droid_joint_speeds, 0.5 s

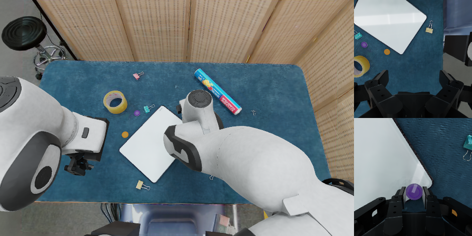R joints 25 25 -1 -127 3 152 -48, 500 -34 44, -2 1 -100, 39 -92 -2, 28. L joints 0 -40 0 -153 0 113 44, 335 250 322, 0 1 -100, -100 0 0, 85. Camera 245 5 861, 37 3 -93, 10 -99 1

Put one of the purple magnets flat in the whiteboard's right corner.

[0.02, -0.01, -0.01, -0.01, 0.00, 0.00, 0.01, 1.00, 0.00, 0.00, 0.00, 0.00, 0.00, 0.00, 0.00, 0.00]
